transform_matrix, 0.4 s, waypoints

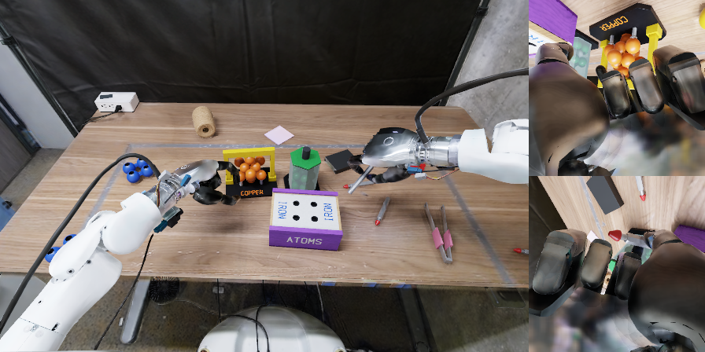R 494 -210 139, 31 3 -95, -66 -71 -24, 8, tips -17 -151 236, -17 -170 237, -3 -138 146, 20 -138 142, 36 -148 131. L 468 102 115, 16 -64 -75, 99 9 14, 38, tips -32 143 230, -32 189 230, -6 148 137, 11 154 131, 27 162 117. Camera 30 23 631, 68 1 -73, 1 -100 -1
right matrix: 0.679 -0.663 0.314 0.494 -0.706 -0.707 0.034 -0.210 0.200 -0.245 -0.949 0.139; gripper: 0.008; thumb: -0.017 -0.151 0.236; index: -0.017 -0.170 0.237; middle: -0.003 -0.138 0.146; ring: 0.020 -0.138 0.142; little: 0.036 -0.148 0.131
left matrix: 0.022 0.986 0.164 0.468 0.765 0.089 -0.638 0.102 -0.643 0.140 -0.753 0.115; gripper: 0.038; thumb: -0.032 0.143 0.230; index: -0.032 0.189 0.230; middle: -0.006 0.148 0.137; ring: 0.011 0.154 0.131; little: 0.027 0.162 0.117

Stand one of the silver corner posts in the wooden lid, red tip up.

right matrix: 0.706 -0.390 0.591 0.474 -0.445 -0.894 -0.058 -0.134 0.551 -0.222 -0.805 0.150; gripper: 0.000; index: -0.018 -0.170 0.237
left matrix: 0.022 0.986 0.164 0.468 0.766 0.089 -0.637 0.102 -0.643 0.140 -0.753 0.115; gripper: 0.041; index: -0.031 0.188 0.230; ring: 0.011 0.154 0.130
